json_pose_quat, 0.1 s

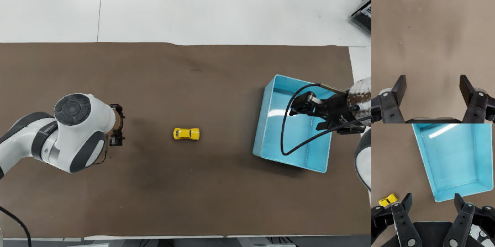R 558 -320 281, 0 3 -100, -48 -88 -3, 75. L 560 237 47, 2 3 -100, 100 4 2, 76. Camera 473 6 758, 15 -2 -99, 1 -100 2
{"right": {"position": [0.558, -0.320, 0.281], "rotation": [0.014, -0.968, 0.249, 0.003], "gripper": 0.075}, "left": {"position": [0.560, 0.237, 0.047], "rotation": [0.003, -0.691, -0.723, -0.017], "gripper": 0.076}}

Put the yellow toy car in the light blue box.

{"right": {"position": [0.559, -0.276, 0.228], "rotation": [0.007, -0.897, 0.441, -0.001], "gripper": 0.076}, "left": {"position": [0.543, 0.237, 0.104], "rotation": [0.003, -0.698, -0.717, -0.001]}}
